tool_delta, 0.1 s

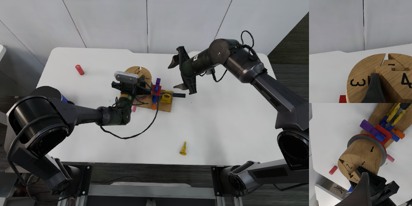R 86 486 353, -46 85 26, 28 41 -87, 71. L -69 565 402, 19 28 94, 98 1 -20, 54. Camera 765, 2 90 44, 100 -2 0

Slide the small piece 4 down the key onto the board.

R500500500500500500500 L505501500500501500459
